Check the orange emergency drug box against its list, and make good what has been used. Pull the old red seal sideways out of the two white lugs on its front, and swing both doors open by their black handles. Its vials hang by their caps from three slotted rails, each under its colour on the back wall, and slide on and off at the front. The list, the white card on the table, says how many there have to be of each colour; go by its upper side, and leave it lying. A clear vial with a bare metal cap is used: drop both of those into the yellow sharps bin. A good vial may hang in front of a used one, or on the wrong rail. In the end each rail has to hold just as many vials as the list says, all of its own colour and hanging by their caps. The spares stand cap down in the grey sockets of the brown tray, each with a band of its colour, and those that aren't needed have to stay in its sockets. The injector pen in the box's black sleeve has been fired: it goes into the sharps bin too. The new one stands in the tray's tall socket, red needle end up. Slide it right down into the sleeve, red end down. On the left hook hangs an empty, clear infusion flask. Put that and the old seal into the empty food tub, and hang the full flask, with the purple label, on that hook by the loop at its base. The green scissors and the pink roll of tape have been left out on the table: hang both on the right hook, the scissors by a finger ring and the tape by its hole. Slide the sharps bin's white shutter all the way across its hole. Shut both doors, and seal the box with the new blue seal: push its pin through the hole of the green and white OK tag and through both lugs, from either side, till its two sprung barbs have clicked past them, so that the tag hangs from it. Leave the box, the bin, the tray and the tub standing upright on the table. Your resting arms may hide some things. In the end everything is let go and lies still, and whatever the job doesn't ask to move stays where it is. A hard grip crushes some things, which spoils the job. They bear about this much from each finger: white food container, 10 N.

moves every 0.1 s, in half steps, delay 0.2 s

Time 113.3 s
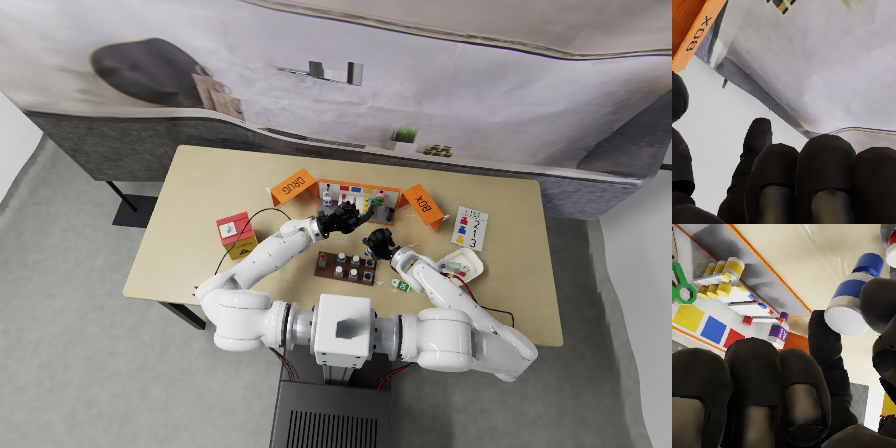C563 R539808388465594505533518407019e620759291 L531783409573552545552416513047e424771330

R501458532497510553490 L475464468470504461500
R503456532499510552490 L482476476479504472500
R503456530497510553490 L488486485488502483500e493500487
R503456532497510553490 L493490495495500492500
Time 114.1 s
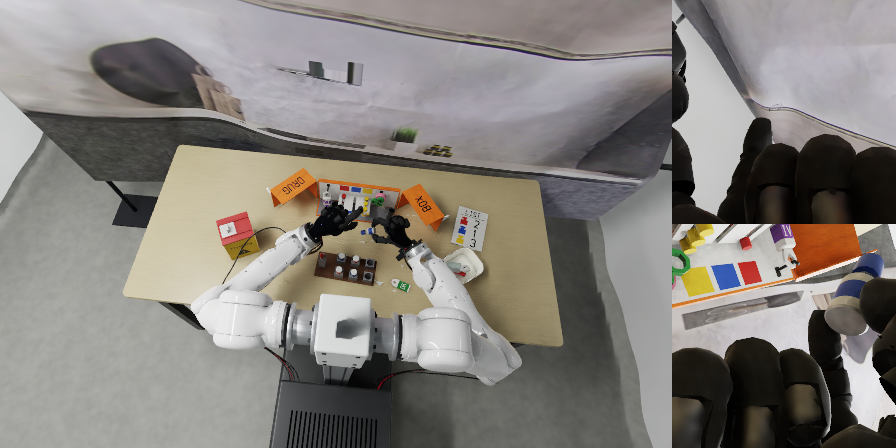C563 R540794398412547509504525403019e613766289 L525774403588535532524409534047e422773322

R503454532499510554490
R503452534499510554490
R501452532497510555490
R502460524500508538490
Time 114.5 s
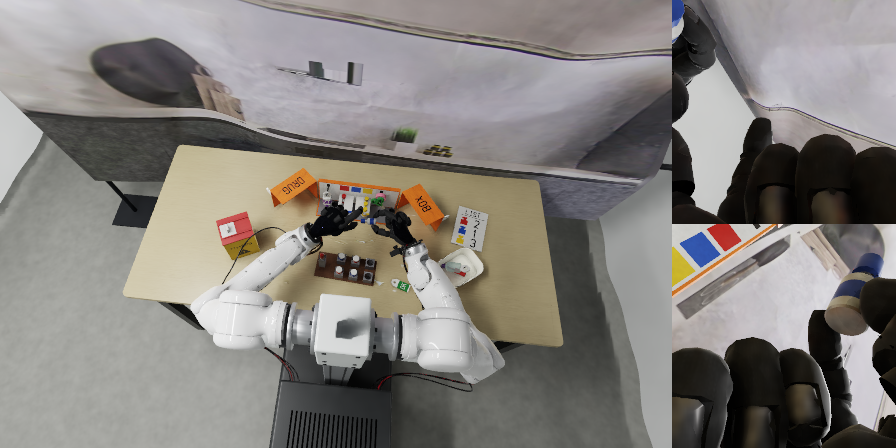C563 R540786404401506514487519403019e604773291 L525774402588535532524409534047e422773322

R502472516502506524490
R503480512503504512490
R501484506
R502486504
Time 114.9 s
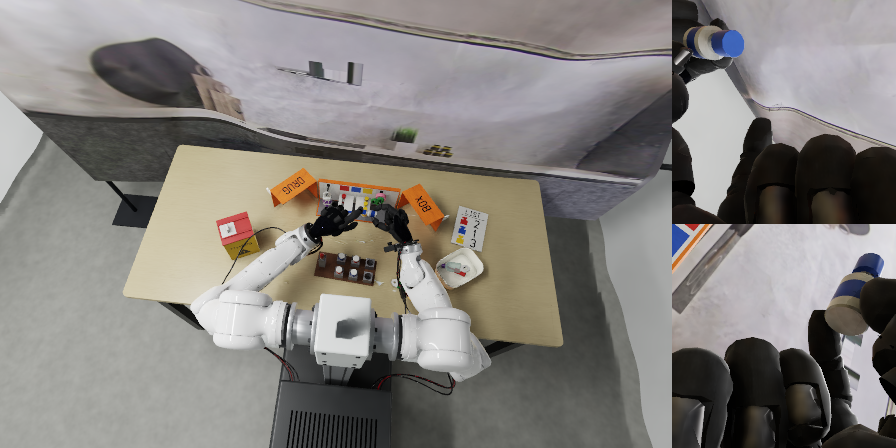C563 R541781408403484518479513403019e597777292 L525774402588535532524409534047e422773322

R502486504
R502486504
R502486504
R500488504
R500492502
R500496500
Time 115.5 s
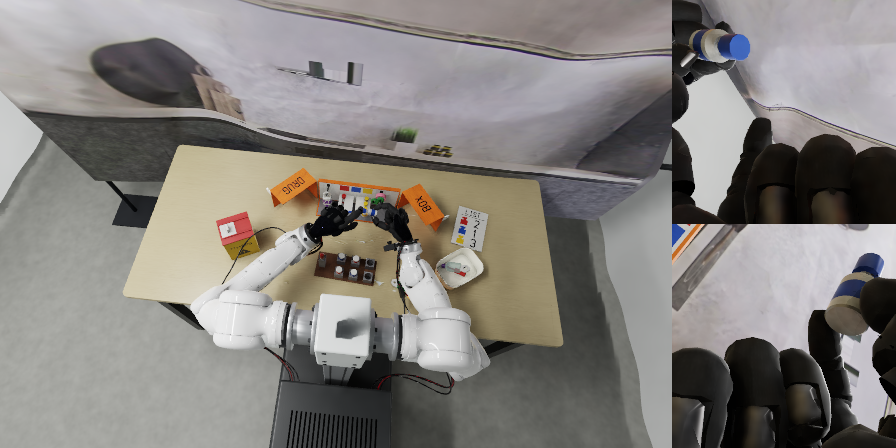C563 R541781408403483519479513403019e597777292 L525774402588535532524409534047e422773322

hold
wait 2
L518512518498508500484
L534524537496516500484
L532520537498510500500
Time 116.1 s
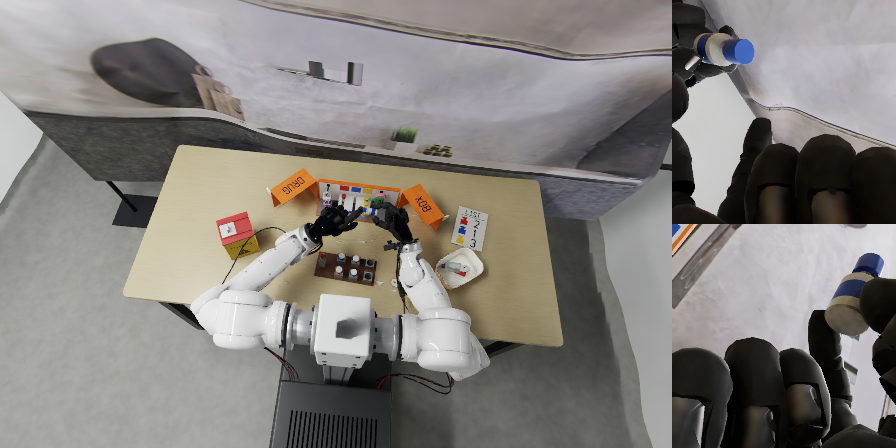C563 R541780408403482519479514403019e597777293 L525775403588535530525409534041e423773323

L525512526
L517510512
L511506509
L505502506500500500471
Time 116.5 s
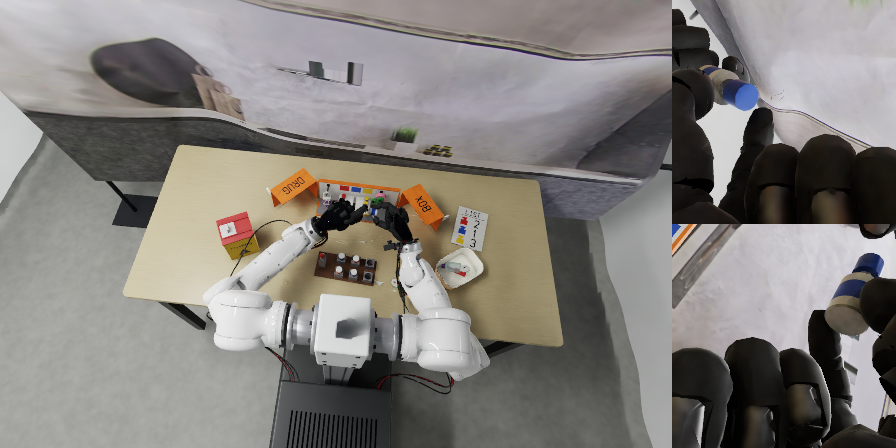C563 R541780408403482519479514403019e597777293 L531778408590536525526410533030e429773330

L502500502500500500471
L500502502500500500493
L500502502500500500493
L500502502500500500493
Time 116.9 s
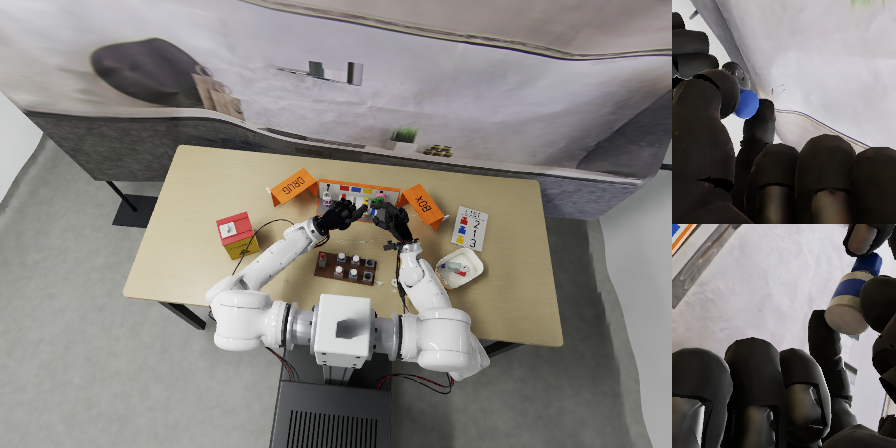C563 R541780408403482519479514403019e597777293 L532779408590535525526409533012e431774331

hold
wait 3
R500500500500500500519
R500500500500500500519
R500500500500500500512
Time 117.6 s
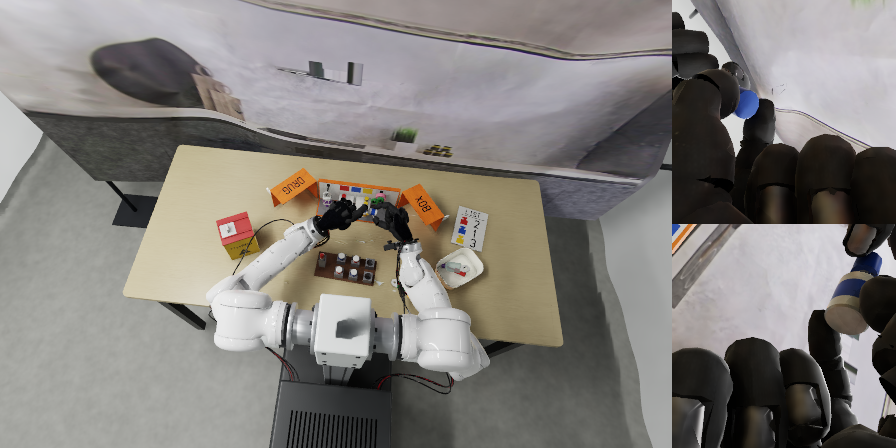C563 R541780408403482519479514403019e597777293 L532779409590535525526409533012e431774331

hold
hold
hold
hold
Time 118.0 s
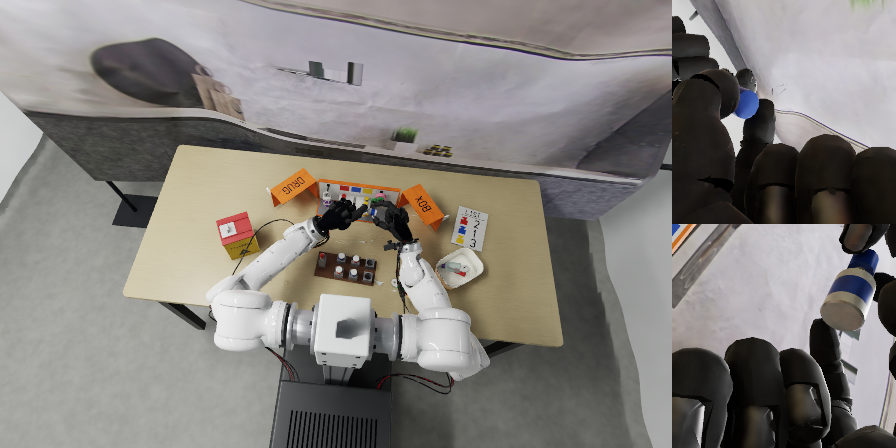C563 R541780408403482519478514403032e598777292 L532779409590535525526409533012e431774331

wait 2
R530506497
R562512492500498498500
R560532478500498476500 L488498501
R541542464502496458500 L476498502500500502493
R524542455503492451500 L474524503506502523493
R518540456505492449500 L480548504512506543493
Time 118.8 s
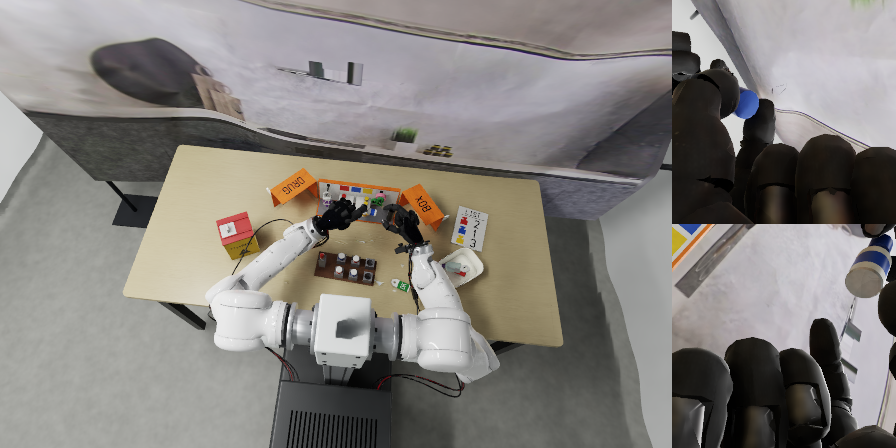C563 R550783405402492517482517403032e603773290 L531779409590536525527410533012e430773331

R512538457505494449500 L486556503513506549493
R508538457503494451500 L492554503515506549493
R502536460503492451500 L494554503515508549493
R496538464505492449500 L495554509513506549493
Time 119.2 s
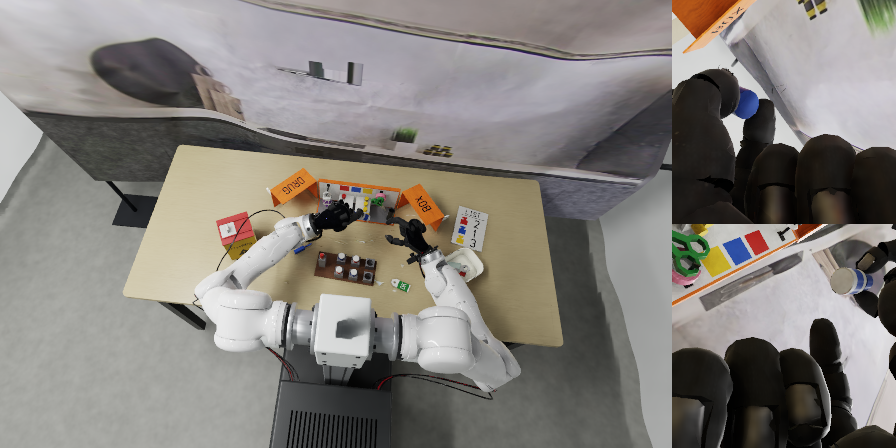C563 R553791397404524512494524403032e612767285 L527787409579555526549417527012e424769333

R487538469505492449500 L496554517515506549493
R479538474503492451500 L496554520515508547493
R470536479503492451500 L497554528515506547493
R464536483505492451500 L497556534515506549493
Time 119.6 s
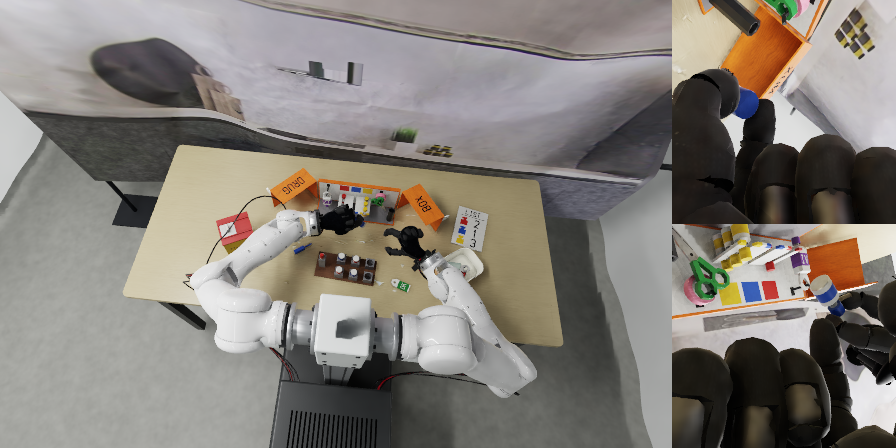C563 R552800389421561508511527404032e618760282 L526801411553580530580442515012e422764339

R453532489505490451500 L502554540513506549493
R447532495505490451500 L501554546513506549493
R440528502505492453500 L503554548515506549493
R436530504505492453500 L501556550515506549493
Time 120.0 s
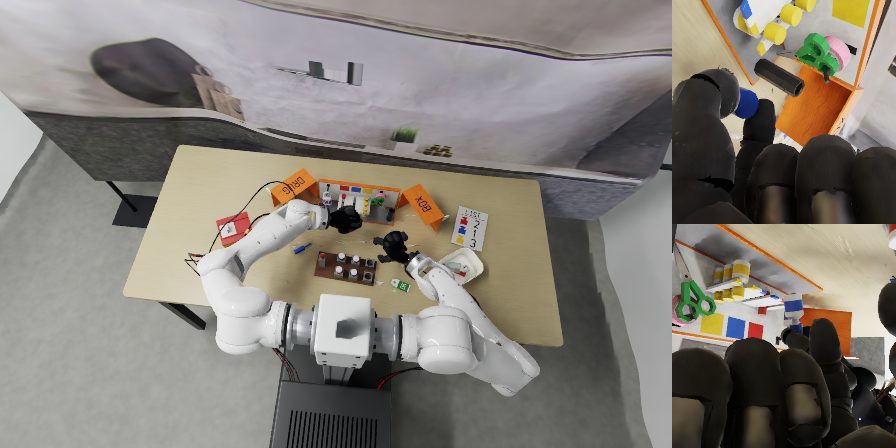C563 R544809386449586506526522406032e619760284 L525814418523590537596473506012e427760347

R434530505505490453500 L504538536510504535493
R434530505505490453500 L502522524506502521493
R448520503505494467500 L499512512503502510493
R464510502504496481500 L498506504
